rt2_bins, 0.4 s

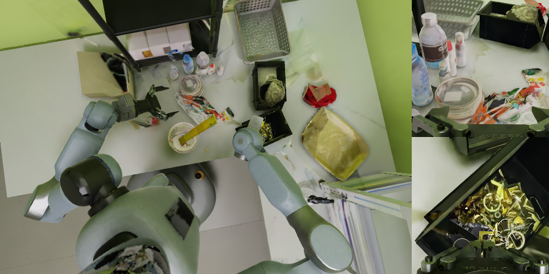R 466 13 33, 26 -5 -96, 49 -85 17, 3. L 294 333 127, 78 -22 -59, -26 -97 2, 103. Camera 258 89 1052, 5 5 -100, 78 -62 1

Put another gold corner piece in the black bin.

0 127 127 127 127 129 128 211 128 128 128 128 128 128 0
